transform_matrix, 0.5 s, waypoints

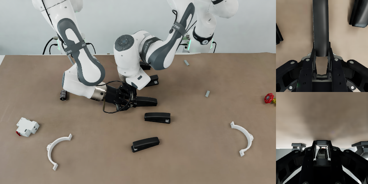R 480 -22 14, 2 85 -53, -100 3 0, 29. L 480 -23 55, 1 10 -99, 100 -2 0, 26. Camera 1038 -34 891, -58 3 -81, 3 100 2
right matrix: -0.018 -1.000 0.020 0.480 -0.532 0.026 0.847 -0.022 -0.847 0.004 -0.532 0.014; gripper: 0.029
left matrix: 0.018 1.000 0.006 0.480 0.995 -0.018 0.103 -0.023 0.103 0.004 -0.995 0.055; gripper: 0.026

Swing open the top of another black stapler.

right matrix: -0.014 -1.000 0.014 0.478 -0.531 0.019 0.847 -0.025 -0.847 0.005 -0.532 0.016; gripper: 0.000
left matrix: 0.023 1.000 -0.005 0.478 0.999 -0.023 -0.049 -0.016 -0.049 -0.004 -0.999 0.073; gripper: 0.000
